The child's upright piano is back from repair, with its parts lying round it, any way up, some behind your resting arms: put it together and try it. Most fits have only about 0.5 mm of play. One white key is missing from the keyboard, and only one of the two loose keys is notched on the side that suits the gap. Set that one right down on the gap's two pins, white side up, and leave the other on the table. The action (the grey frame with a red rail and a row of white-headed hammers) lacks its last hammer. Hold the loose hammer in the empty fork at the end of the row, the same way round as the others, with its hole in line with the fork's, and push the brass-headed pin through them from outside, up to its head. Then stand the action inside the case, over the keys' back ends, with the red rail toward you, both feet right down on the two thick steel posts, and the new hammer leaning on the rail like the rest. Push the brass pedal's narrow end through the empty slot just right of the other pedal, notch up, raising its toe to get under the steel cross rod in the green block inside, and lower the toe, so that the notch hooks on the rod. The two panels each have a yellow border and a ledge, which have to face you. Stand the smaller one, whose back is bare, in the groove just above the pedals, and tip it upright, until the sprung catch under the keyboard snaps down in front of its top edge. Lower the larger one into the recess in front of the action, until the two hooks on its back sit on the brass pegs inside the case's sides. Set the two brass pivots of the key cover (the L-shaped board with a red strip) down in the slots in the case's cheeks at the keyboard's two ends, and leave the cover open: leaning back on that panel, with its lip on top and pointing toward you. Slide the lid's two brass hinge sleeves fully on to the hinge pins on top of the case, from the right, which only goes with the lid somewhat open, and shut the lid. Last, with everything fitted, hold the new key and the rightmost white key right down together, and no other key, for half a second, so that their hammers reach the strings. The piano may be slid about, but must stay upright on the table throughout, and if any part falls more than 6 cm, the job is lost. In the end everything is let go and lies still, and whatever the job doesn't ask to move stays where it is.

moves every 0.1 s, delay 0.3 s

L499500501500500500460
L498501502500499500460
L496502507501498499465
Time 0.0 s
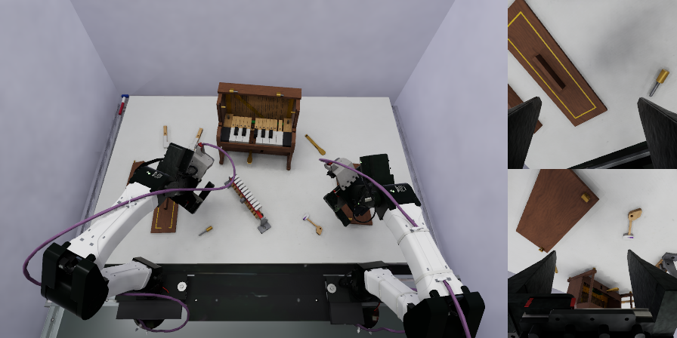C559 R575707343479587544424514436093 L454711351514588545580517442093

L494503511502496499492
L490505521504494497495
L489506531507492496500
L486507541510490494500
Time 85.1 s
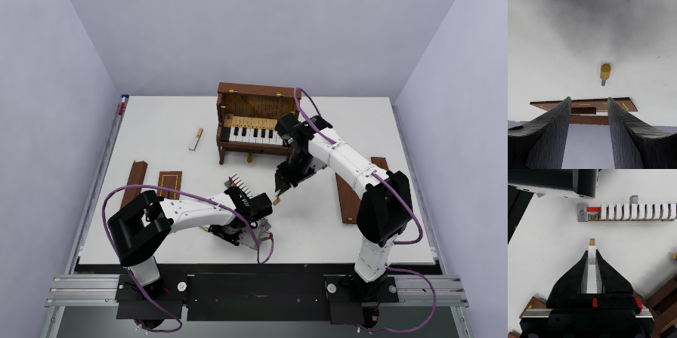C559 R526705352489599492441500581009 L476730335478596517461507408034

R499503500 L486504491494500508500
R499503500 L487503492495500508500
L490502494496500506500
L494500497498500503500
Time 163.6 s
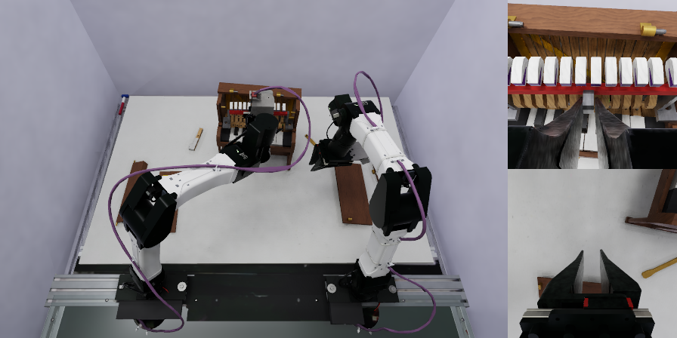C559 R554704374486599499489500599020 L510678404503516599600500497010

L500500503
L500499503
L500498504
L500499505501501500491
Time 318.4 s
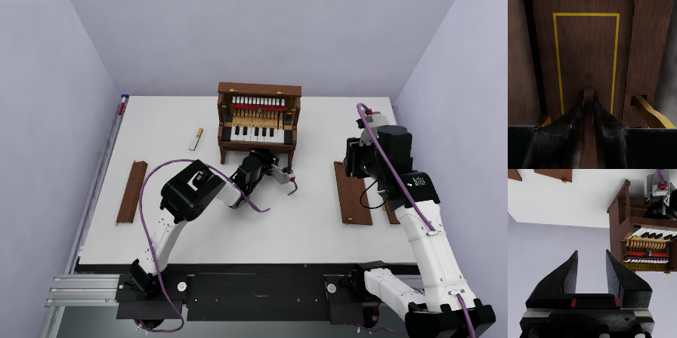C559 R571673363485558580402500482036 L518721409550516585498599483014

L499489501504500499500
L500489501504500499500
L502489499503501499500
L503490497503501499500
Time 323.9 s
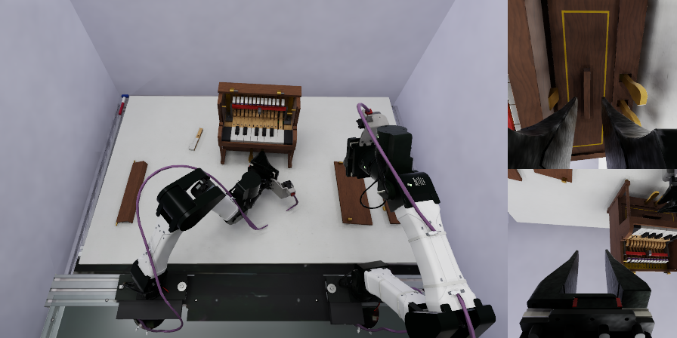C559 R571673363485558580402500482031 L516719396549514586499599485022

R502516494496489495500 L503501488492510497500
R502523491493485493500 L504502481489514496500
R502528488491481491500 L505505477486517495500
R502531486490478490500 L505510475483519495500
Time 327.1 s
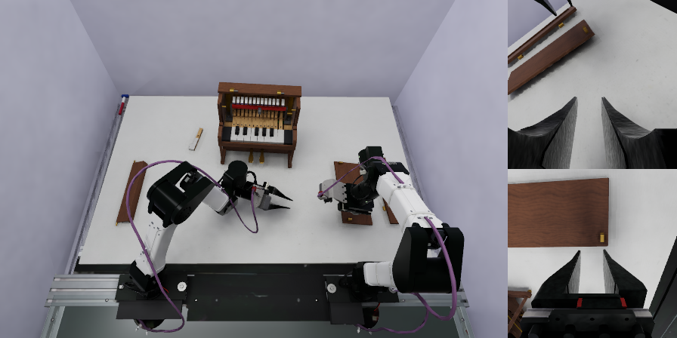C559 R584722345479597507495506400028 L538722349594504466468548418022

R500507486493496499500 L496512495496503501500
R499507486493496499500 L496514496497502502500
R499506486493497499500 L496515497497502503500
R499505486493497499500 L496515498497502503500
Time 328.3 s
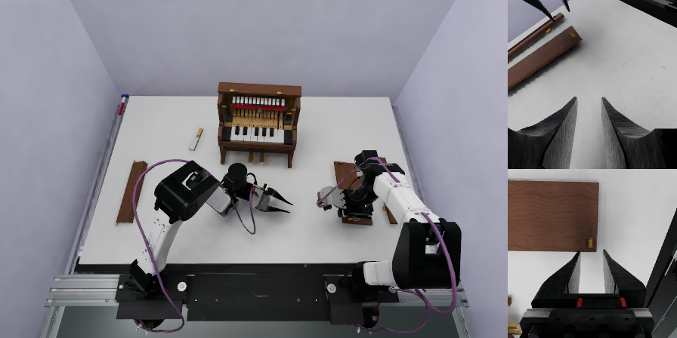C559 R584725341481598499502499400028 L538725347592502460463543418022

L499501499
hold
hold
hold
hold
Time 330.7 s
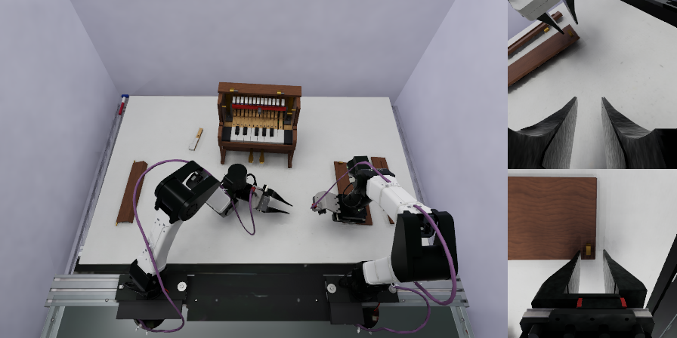C559 R582733340482598497501498400028 L538725346592502460463543418022

R501505503
R501504502
R501502502
R501501501
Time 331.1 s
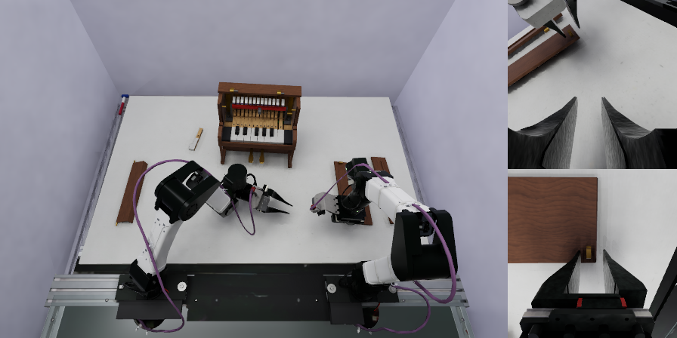C559 R582734340483598498501498400028 L538725346592502460463543418022

hold
hold
hold
hold
hold
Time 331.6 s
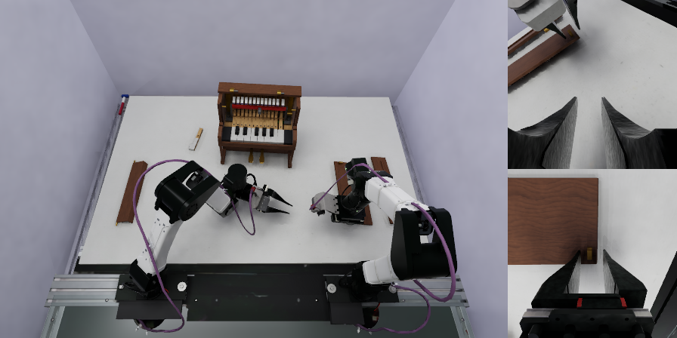C559 R582735341483599499500499400028 L538725346592502460463543418022

hold
hold
hold
hold
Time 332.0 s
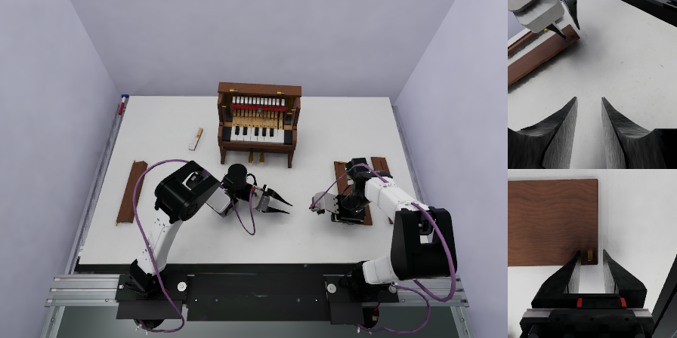C559 R582735341483599499498499400028 L538725346592502460463543418022

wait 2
R500500500500499500472 L499499502500500500535
R500500500500500500472 L497498503501499500535
R500499500500499500483 L496495505503499499526
R500498500500500500495 L494492506505499498500
R500492500500500500494 L491483509509498497500
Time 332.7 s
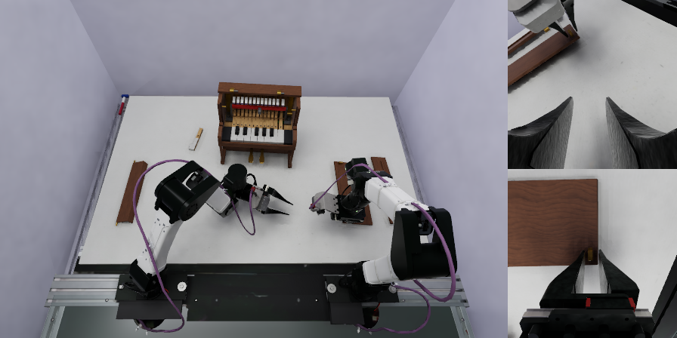C559 R582735341483599499498499400011 L538725346592502460463543417043

R501485500500500500494 L489476511513497496500
R498473500500499501494 L485468514518496494500
R496461499501498502494 L483464517521495494500
R486449498503496507494 L480464520524494494500
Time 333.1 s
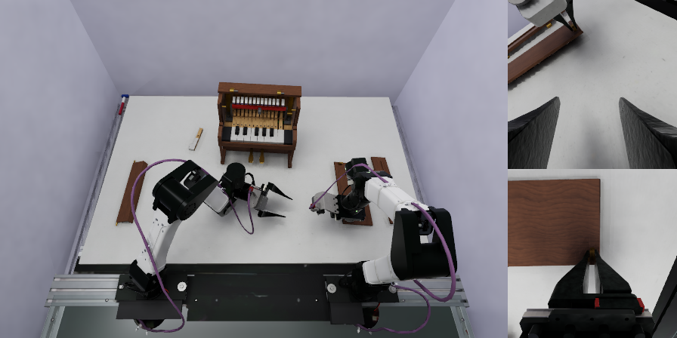C559 R582735341484599499498499400006 L536725348592503462465545418056

R477442499505494511494 L479465520525494494500
R464437495505491517494 L478466521525494494500
R456435491505489521494 L478468520525494494500
R456439488504489521494 L480473518522494495500
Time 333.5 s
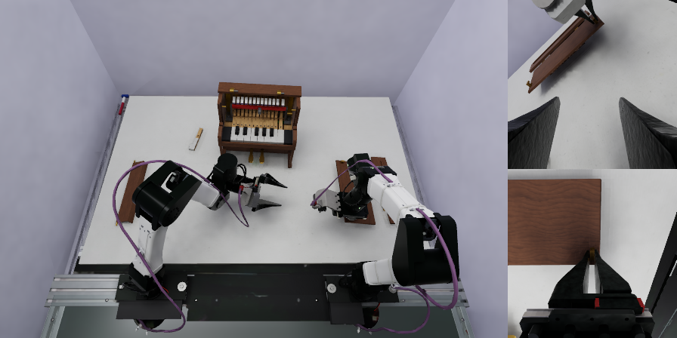C559 R581727340483598499499498400006 L531713354595504468473563427056

R459444487504489521494 L482475514520495496500
R462449488503490520494 L485477513518496496500
R471462491503492516494 L490485508513497498500
R470461493504492516494 L490484509513497497500
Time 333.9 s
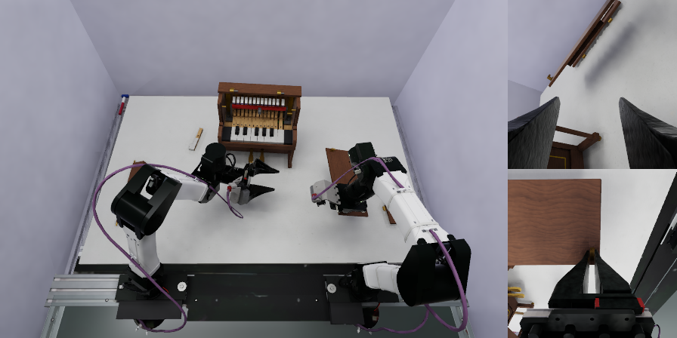C559 R571710339468595501506503400006 L524702361597505476482580443056

R469458493505492516494 L489482510513497497500
R464450494506491518494 L486477512515496496500
R470457496507492516494 L488480510513497497500
R465450494507492519494 L487474512516497496500
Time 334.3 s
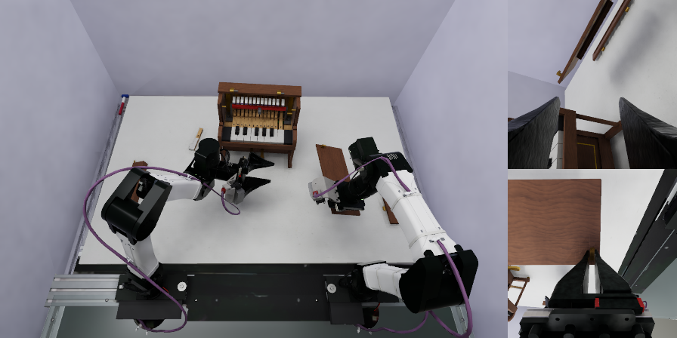C559 R564701336458591498512504401006 L521697364598505480486588454056

R459444492506491522494 L484470514519496495500
R449437500507489526494 L480463519523495494500
R444436509508488529494 L478456521527494493500
R447450518505488528494 L481455519526495493500
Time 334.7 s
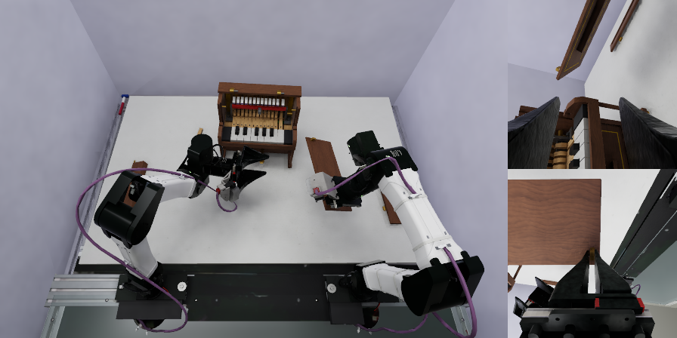C559 R557691334448586498517508402006 L517692367599504485491593466056

R451461525504489526494 L485457516525496494500
R454466529505489525494 L487458514524497494500
R454464532508489525494 L487458513524498494500
R453459534511489526494 L486458513524498494500
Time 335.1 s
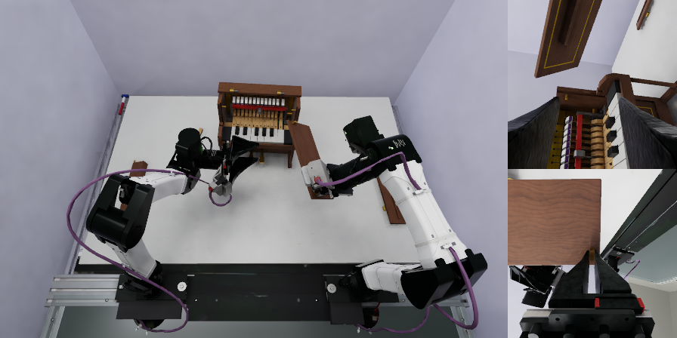C559 R544678337433574496524517404006 L510684374600502494497599483056

R453458535513488527494 L486457513525498494500
R454457535513488527494 L486458512525498494500
R454457535513488527494 L486458512524497494500
R455456534513488527494 L486461512523497494500
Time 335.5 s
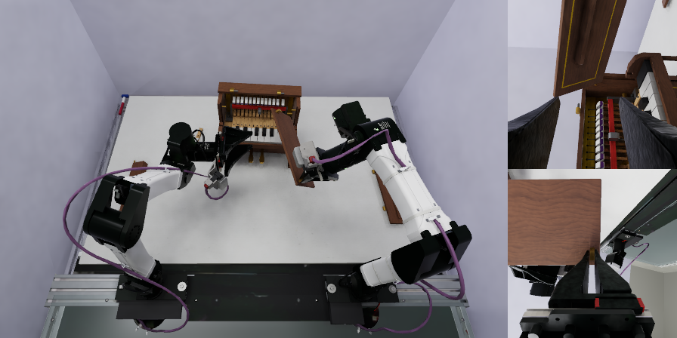C559 R534675346423564491527519406006 L505676379600499499501600500056

R456455532513487527494 L486461514524497494500
R459455529512488526494 L486464514523497494500
R463457525511489525494 L487469515520497495500
R473462515510491520494 L492481511513498497500
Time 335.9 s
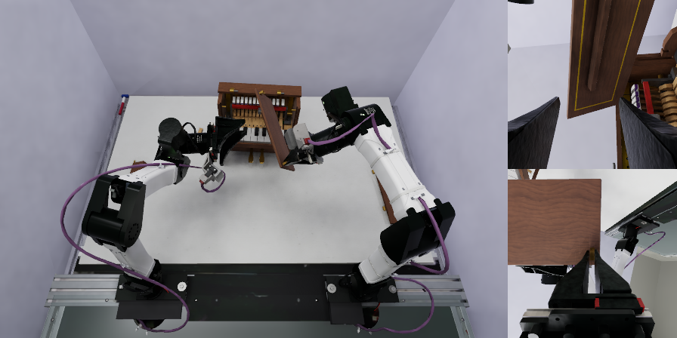C559 R524670356415551487529527408006 L501666382600494502505598519056

R478464510509492518494 L493484510511498497500
R482464507509493516494 L494484510510499497500
R483465507508493516494 L493485512511498497500
R484468507508493515494 L492487512509498497500
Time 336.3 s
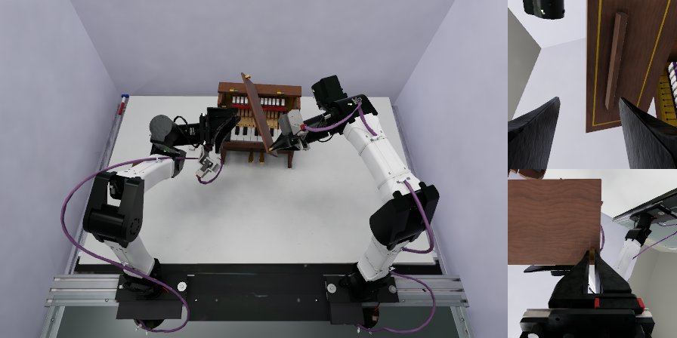C559 R516667364410540484531534411006 L497657385599489504508593537056

R486470505507494513494 L494490509506499498500
R488472503507495512494 L496491508505499498500
R489471501507495512494 L496491509505499498500
R490471501507495512494 L496492510505499498500
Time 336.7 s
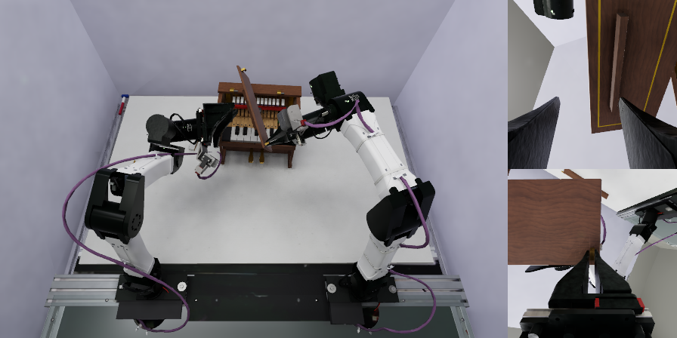C559 R513664366408536483531537413006 L495653387599487505510588546056

R491472500506495511494 L496493511504499498500
R492474500506495510494 L496495510
R492474499506495510494 L497496508
R493475499506495510494 L498497507
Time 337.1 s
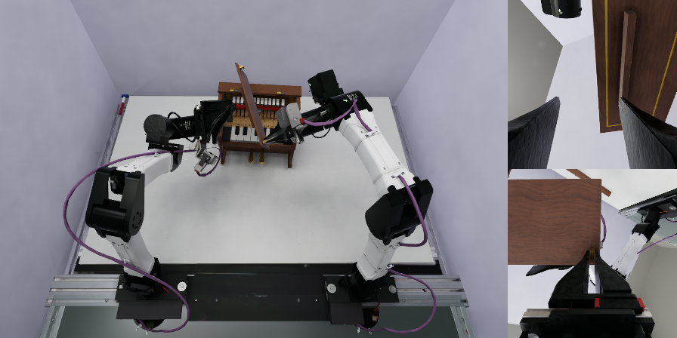C559 R512664367408534483530539413006 L493651388599485505510585552056

R493475498506495510494 L499499507
R494477498506496509494 L500500507
R495483498505497507494 L500500507
R498490498503498504494 L500500507
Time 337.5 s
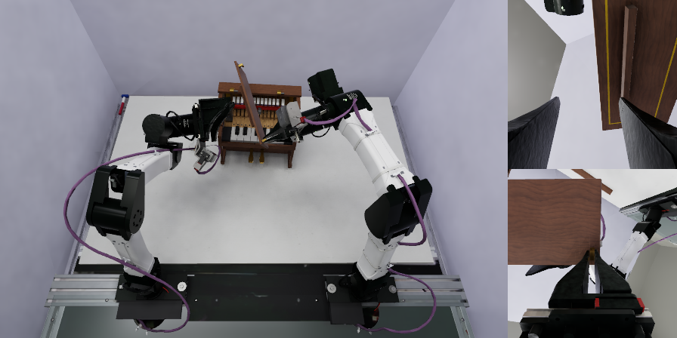C559 R511662368407532482530540414006 L493649388599484506511584554056

R500494498 L500501506
R501496497 L499501504
R501498498
R501499499
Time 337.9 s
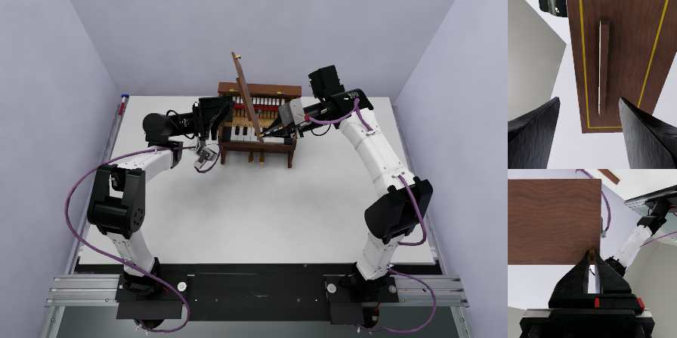C559 R510658368406527480530546416006 L493649390599484506511584553056

R501499499
R501499499
R501499499
R501499499
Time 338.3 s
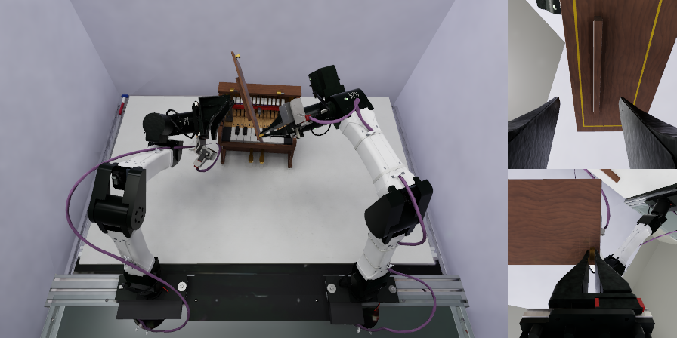C559 R510658368406526480530546416006 L492649390598483506511584553056

R501499499
R501499499
R501499499
R501499499
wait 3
R501502501
R501502501
R501502501
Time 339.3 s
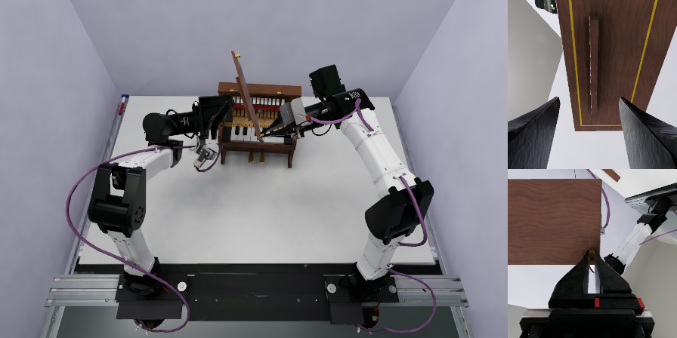C559 R510657367405526480530546417006 L492649390598483506511584553056

R500502501
R500502501
hold
L502500499
L504500499
L507500499
L508500500501500500500
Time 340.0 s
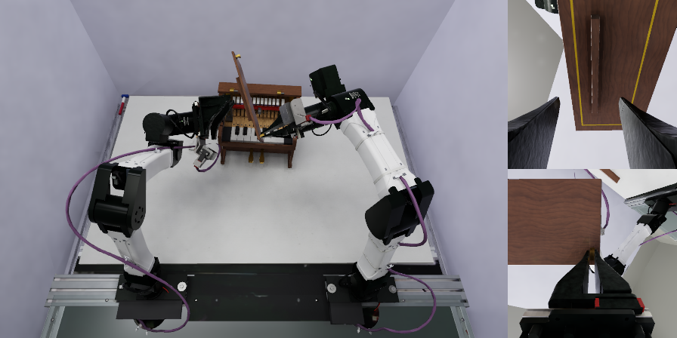C559 R510657367406527480530546416006 L492649390598483506511584553056

L510499500
L513498500501500499500
L516498500
L517498501500500498500
L513498502
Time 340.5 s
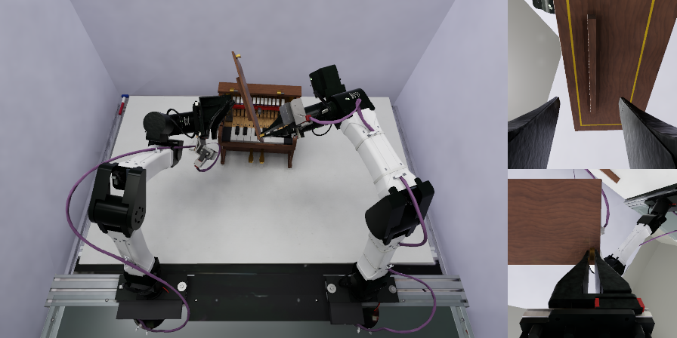C559 R510657367406527481530546416006 L493650391599484506511584553056

L512498503499499497500
L512500504498498498500
L511500504498498498500
L512500504499498498500
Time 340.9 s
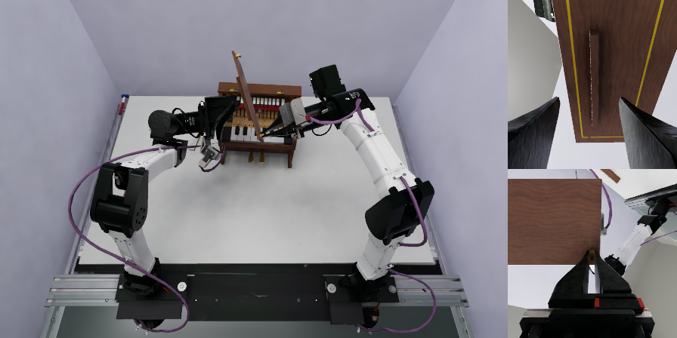C559 R510657367406527481530546417006 L497649390599484504512583554056

L512498504
L510498504
L509500503
L507501503
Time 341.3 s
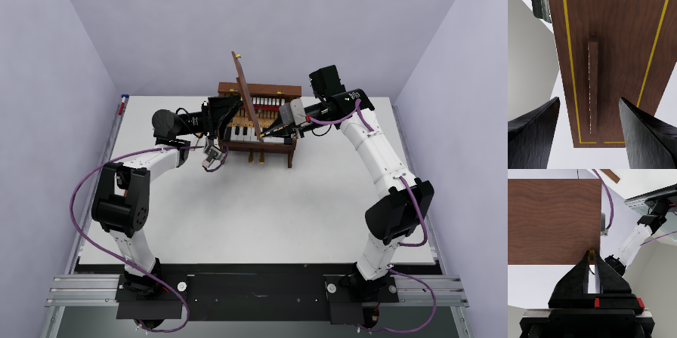C559 R510657367406527481530546416006 L499649390599483504512584553056

L506501503
L505501503
L505501503
L504501502
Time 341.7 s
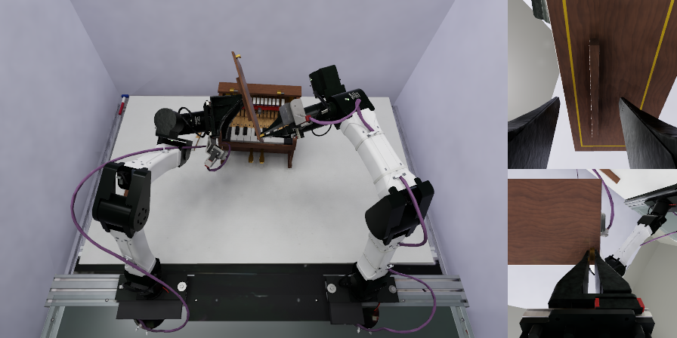C559 R510657367406527481530546416006 L500649390598483504512583554056

L503500502
hold
hold
hold
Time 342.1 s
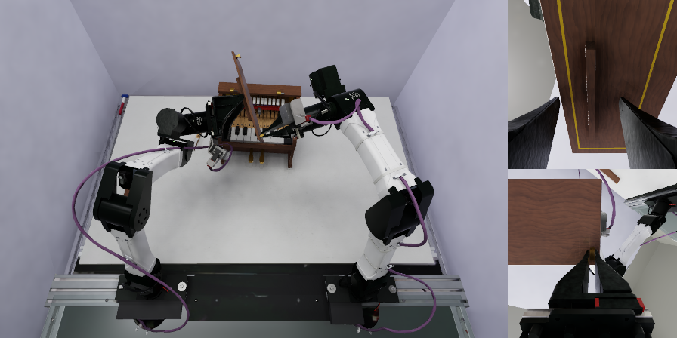C559 R510657367406527481530546416006 L501649391598482505513584553056

hold
hold
hold
hold
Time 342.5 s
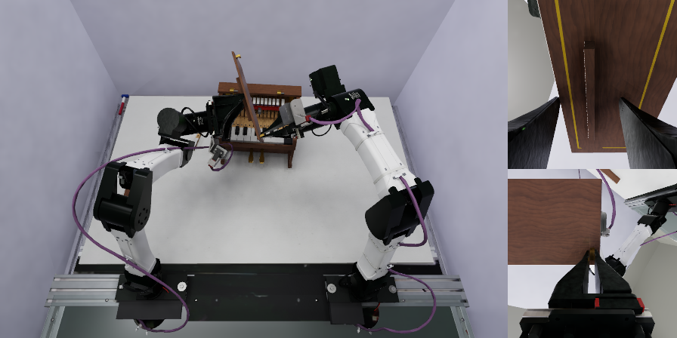C559 R510657367406527481530546416006 L501649391598482506512584553056

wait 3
L500500499500501500460
L500500499500501500460
L500500499500501500460
L500500498500501500481
L500500498500501500486
L500500498500501500494
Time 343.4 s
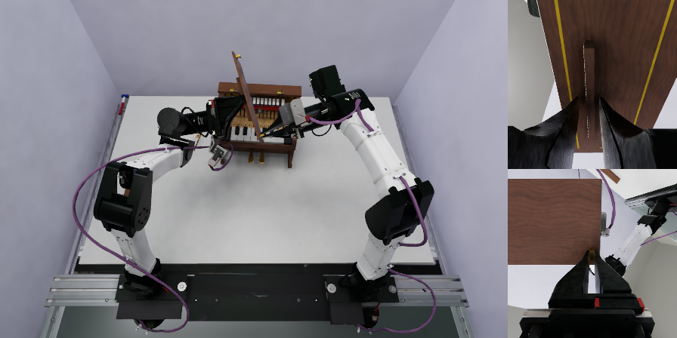C559 R510657367406527481530546416006 L501649391598482506512584553016

L500500498500501500494
L500499498500501500494
L500499498
hold
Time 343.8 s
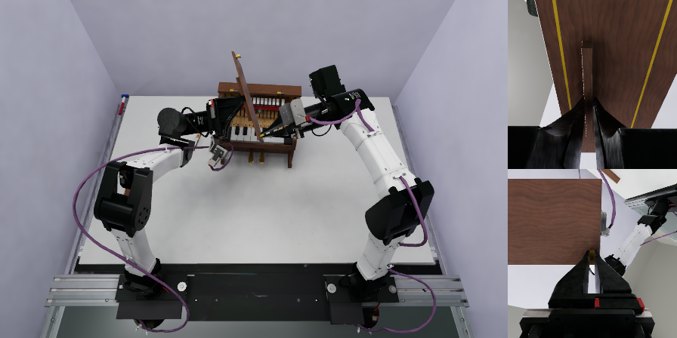C559 R510657367406527481530546417006 L501649391598482506513584553007

hold
hold
R500500501499500500522
R500500501499500500522
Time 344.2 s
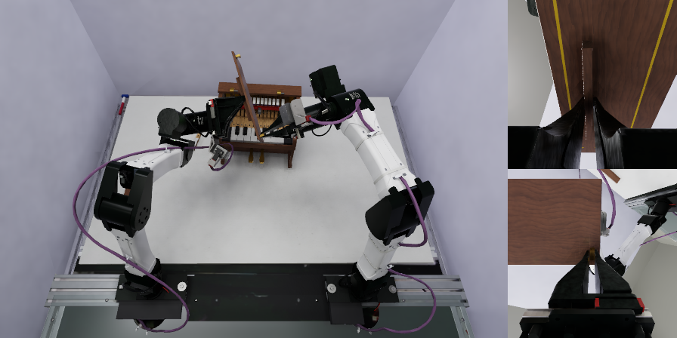C559 R510657367406527480530546417006 L501649391598481506513584552007

R500500501499500500520
hold
L498498502
L498498502
L498498502
